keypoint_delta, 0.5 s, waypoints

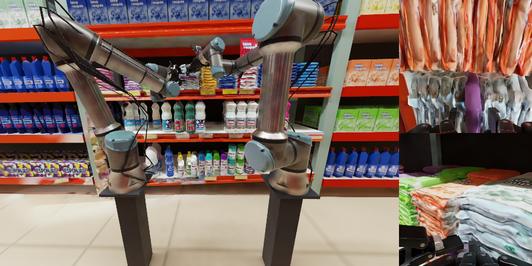R -80 -158 1078, -61 34 72, 76 0 64, 0. L -115 -130 1079, 46 0 89, 0 -100 0, 42. Camera -49, 0 25 97, 100 2 0

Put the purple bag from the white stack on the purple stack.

R500500503497500497504500503 L501499501497540501498457502
